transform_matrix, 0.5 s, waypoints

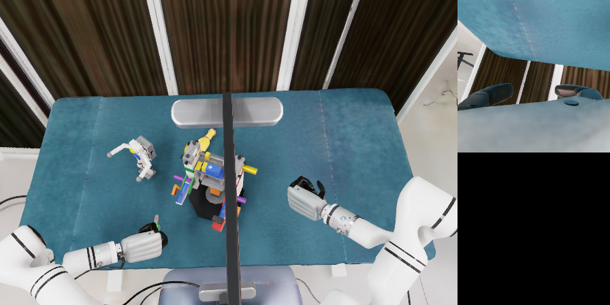R 393 -251 257, 72 -34 -60, 24 94 -24, 49, tips -12 92 128, -26 131 150, -24 69 86, -40 74 74, -55 78 62. L 311 211 148, 68 -11 -73, -16 -99 0, 27, tips -12 95 120, 3 121 150, 10 72 83, 28 75 80, 45 79 71. Camera -43 0 1238, 49 -2 -87, -6 -100 -1
right matrix: -0.647 0.244 0.722 0.393 -0.023 0.941 -0.339 -0.251 -0.762 -0.236 -0.603 0.257; gripper: 0.049; thumb: -0.012 0.092 0.128; index: -0.026 0.131 0.150; middle: -0.024 0.069 0.086; ring: -0.040 0.074 0.074; little: -0.055 0.078 0.062
left matrix: 0.715 -0.164 0.680 0.311 -0.122 -0.986 -0.110 0.211 0.688 -0.004 -0.725 0.148; gripper: 0.027; thumb: -0.012 0.095 0.120; index: 0.003 0.121 0.150; middle: 0.010 0.072 0.083; ring: 0.028 0.075 0.080; little: 0.045 0.079 0.071

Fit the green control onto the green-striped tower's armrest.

right matrix: -0.646 0.244 0.723 0.393 -0.023 0.941 -0.338 -0.251 -0.763 -0.235 -0.602 0.258; gripper: 0.055; thumb: -0.011 0.092 0.128
left matrix: 0.669 -0.337 0.662 0.322 -0.237 -0.942 -0.240 0.175 0.704 0.004 -0.710 0.157; gripper: 0.000
